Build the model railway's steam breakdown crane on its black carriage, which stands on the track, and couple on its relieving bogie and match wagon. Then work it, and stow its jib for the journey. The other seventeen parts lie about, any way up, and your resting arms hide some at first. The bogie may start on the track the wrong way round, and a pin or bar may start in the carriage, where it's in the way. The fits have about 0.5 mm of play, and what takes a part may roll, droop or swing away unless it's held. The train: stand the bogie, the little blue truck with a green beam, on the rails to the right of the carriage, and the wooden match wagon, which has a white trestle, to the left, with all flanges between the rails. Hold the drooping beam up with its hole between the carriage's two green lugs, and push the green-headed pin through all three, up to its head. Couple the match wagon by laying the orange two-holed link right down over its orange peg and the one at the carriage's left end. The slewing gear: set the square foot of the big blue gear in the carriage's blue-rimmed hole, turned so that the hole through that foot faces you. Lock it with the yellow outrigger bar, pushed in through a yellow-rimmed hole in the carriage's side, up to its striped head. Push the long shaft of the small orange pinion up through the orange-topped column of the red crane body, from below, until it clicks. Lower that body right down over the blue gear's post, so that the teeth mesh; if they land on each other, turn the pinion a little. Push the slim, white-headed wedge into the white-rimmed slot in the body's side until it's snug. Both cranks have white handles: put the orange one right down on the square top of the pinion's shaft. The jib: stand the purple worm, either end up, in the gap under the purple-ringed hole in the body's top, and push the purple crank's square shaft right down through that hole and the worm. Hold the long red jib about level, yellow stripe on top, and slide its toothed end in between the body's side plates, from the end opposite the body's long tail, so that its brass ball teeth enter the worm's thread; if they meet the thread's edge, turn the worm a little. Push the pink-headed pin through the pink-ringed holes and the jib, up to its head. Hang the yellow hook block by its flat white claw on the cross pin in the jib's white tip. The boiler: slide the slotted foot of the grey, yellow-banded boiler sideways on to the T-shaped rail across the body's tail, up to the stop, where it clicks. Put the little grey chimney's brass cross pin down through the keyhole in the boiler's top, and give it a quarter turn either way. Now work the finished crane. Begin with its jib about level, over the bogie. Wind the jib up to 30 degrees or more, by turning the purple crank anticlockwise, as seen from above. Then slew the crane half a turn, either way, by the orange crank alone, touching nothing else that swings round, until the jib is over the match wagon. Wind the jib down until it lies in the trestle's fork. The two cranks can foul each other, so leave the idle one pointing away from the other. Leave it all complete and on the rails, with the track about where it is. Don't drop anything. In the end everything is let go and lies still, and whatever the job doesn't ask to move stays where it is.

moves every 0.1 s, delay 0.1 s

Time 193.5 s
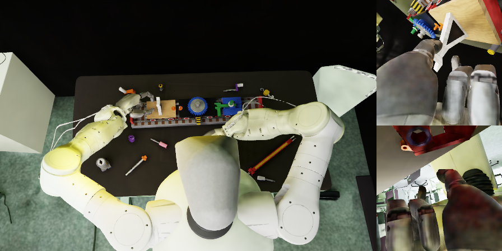C571 R513797307479585451597526503033e591704319 L454792371576565507492499600030e399715285

R492505489501494500500e482498507
R493504491501495500500
R494507492502495499500
R495511493505494498500
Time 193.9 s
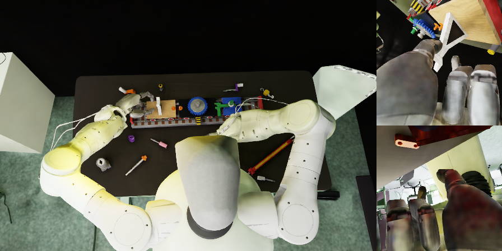C571 R510799303483586451596525512033e585704321 L454792371576565507492499600030e399715285

R495512493506493498500
R495511493505493498500
R497512495506493497500e478496505
R498513497507493496500e476494505
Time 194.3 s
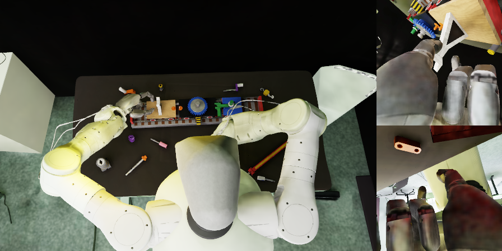C571 R509804300491590458595521523033e579704322 L454792371576565507492499600030e399715285

R497513497507493497500
R498512497506494497500
R498511498506495497500
R498511498506495498500
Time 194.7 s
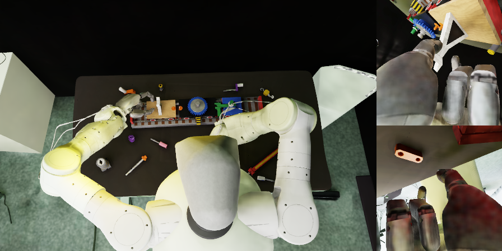C571 R508809299498594466593514534033e572704323 L454792371576565507492499600030e399715285

R499510498505495498500
R499509499504496498500
R499508499503497498500
R499508499503497498500
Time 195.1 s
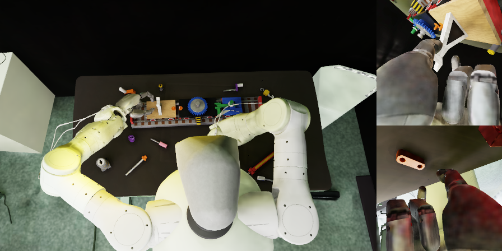C571 R507813299502596472591509540033e568704324 L454792371576565507492499600030e399715285

R499505499503498499500
R499504499502498499500
R500505499502497499500
R500506499502497499500
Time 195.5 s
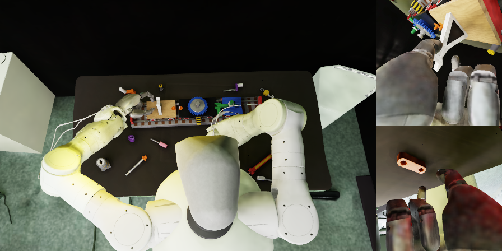C571 R507815298504597476590507544033e565705324 L454792371576565507492499600030e399715285

R499505500502498499500
R499504500502498499500
R500504500e504506500
R500504499502499499500e505507500
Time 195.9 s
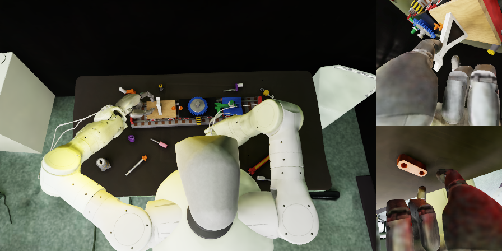C571 R507817298506598479588505547033e564706324 L454792371576565507492499600030e399715285

R500504499502499499500
R499504500502498499500
R500504500
R500503500501499499500
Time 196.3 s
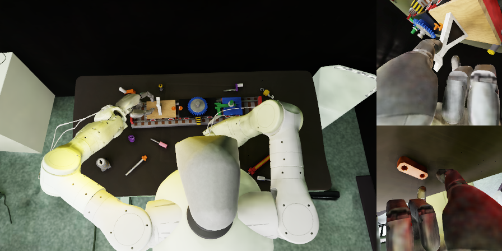C571 R507819298508598482587502548033e564707324 L454792371576565507492499600030e399715285

R500503500502498499500
R499504499e502506500
R499504499501499499500e503507500
R500504500501499499500
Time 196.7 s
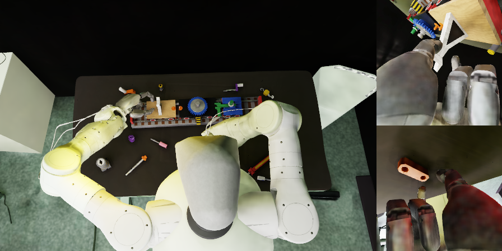C571 R506820298509598484587500550033e563709324 L454792371576565507492499600030e399715285

R500502500
hold
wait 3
R499501501
R499501503
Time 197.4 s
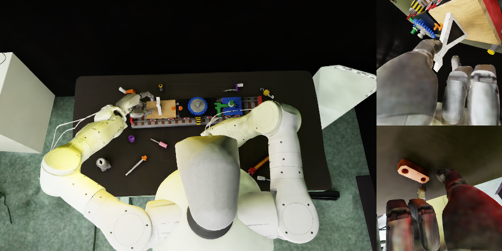C571 R506821298510598485586500551033e563709324 L454792371576565507492499600030e399715285

R499501503
R498500502
R497500502501499500500
R498500502
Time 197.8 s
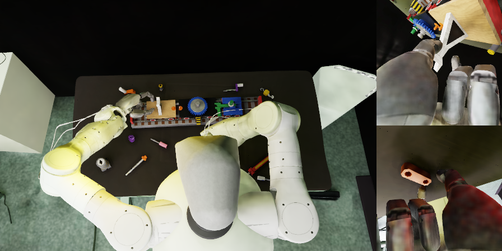C571 R505821299510598485586499551033e563710324 L454792371576565507492499600030e399715285

R499500502500500501495
R498501503500500501495
R498501503
R498500502
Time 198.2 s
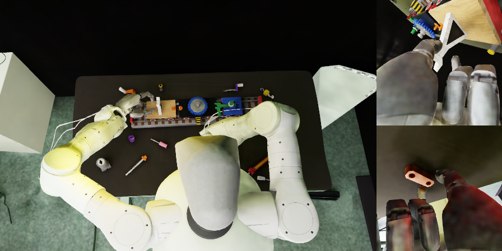C571 R505822301509599486586499551030e562710324 L454792371576565507492499600030e399715285

R498500502
R498500502
R498500502
R498501502
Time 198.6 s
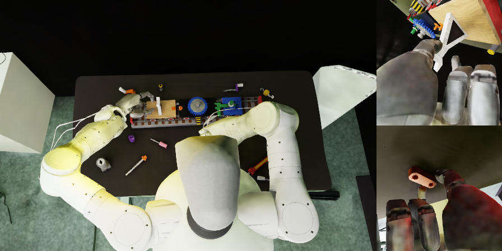C571 R504822302509599486586499551030e562710324 L454792371576565507492499600030e399715285

R498501502
R498500502
R498500502
R498501502
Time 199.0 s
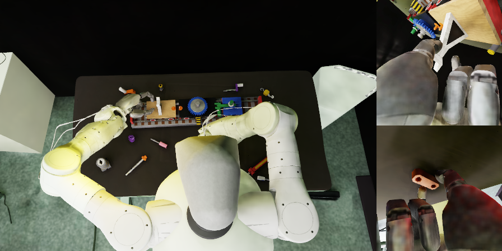C571 R503822303509599486586499551030e561711324 L454792371576565507492499600030e399715285

R498501503
R498500503
R498500502
hold
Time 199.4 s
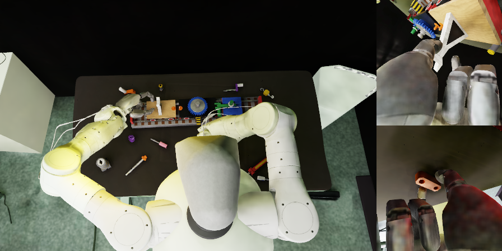C571 R503822304509599486586499551030e561711323 L454792371576565507492499600030e399715285

hold
hold
hold
R499500500500500500478
R499500500500500500478
